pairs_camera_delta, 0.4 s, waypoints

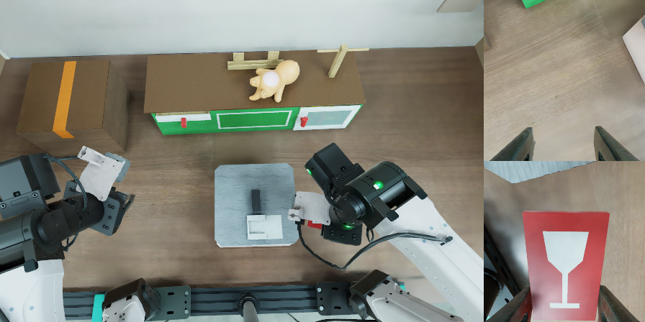R 198 128 616, 10 35 93, 21 -92 33, 39. L -240 68 572, 18 -13 97, 93 35 -13, 39. Camera 791, 0 -35 -94

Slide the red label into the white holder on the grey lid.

R: position x=-30 y=+7 z=+9 rotation rx=-0.4 ry=-3.1 rz=-11.2 grip=-4 | L: position x=+0 y=+0 z=+0 grip=+1
